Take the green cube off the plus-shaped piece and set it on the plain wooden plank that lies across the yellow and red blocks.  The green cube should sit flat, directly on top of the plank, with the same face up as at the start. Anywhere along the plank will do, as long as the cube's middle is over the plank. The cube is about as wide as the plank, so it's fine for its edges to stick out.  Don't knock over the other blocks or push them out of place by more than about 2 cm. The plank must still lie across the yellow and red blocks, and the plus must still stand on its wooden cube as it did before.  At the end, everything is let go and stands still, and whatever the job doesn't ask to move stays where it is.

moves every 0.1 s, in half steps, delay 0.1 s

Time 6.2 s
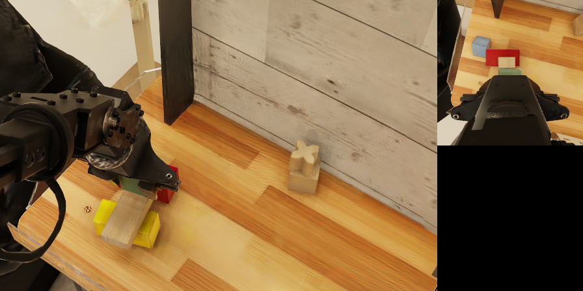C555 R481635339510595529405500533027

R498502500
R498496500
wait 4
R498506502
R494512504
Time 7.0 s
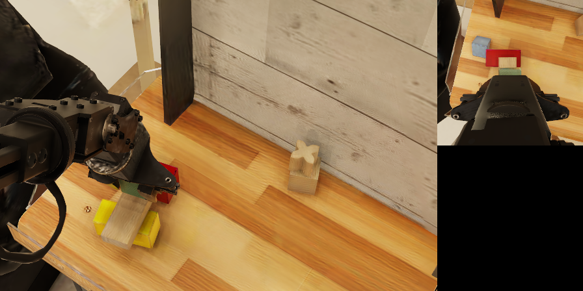C555 R481636339510595529405500532027

R492520503
R492528503
R496516500
R502500498
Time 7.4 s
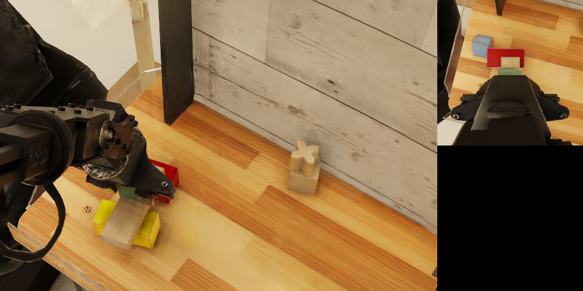C555 R480639339510595529405501532027

R502496502
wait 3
R500498500500500500524
R500498500500500500524
R502486500500502500520
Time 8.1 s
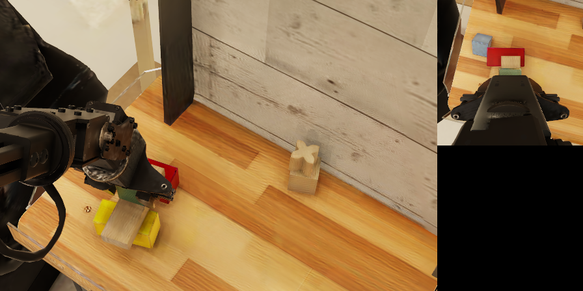C555 R480640339510595528405501532038

R502472498500502500505
R500448496
R500428498
R499418492
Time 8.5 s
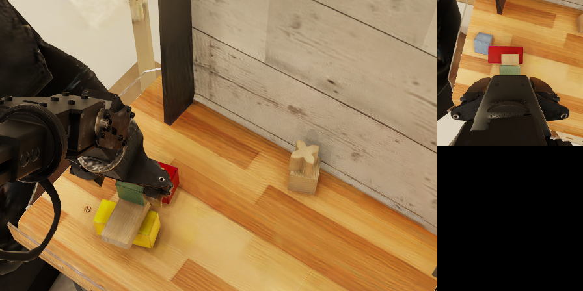C555 R480634338510596526405501532050

R497420486
R499454492
R500488500
hold
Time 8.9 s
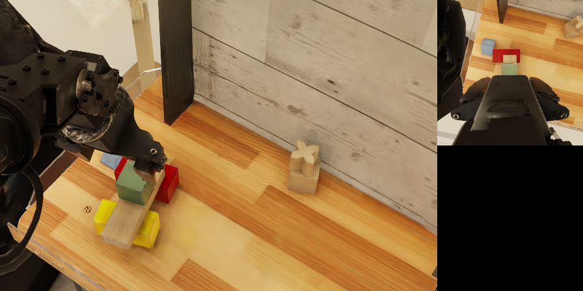C555 R479622337510595528405501532050

hold
hold
hold
hold
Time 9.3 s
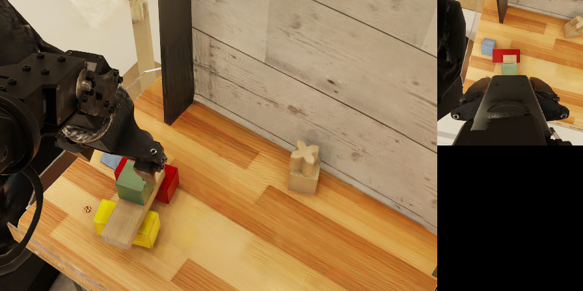C555 R479622337510595528405501532050

hold
hold
hold
hold
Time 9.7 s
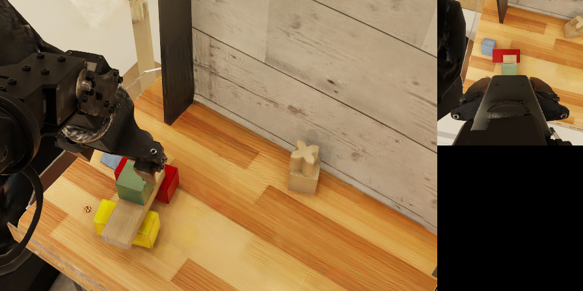C555 R479622337510595528405501532050

hold
hold
hold
hold
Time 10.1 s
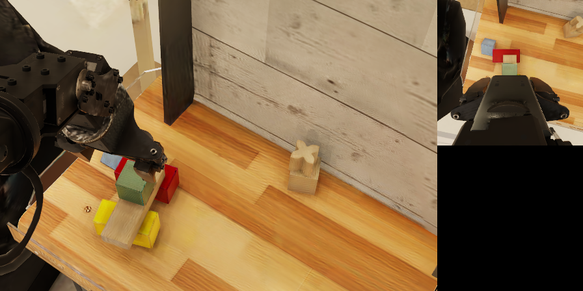C555 R479622337510595528405501532050

done
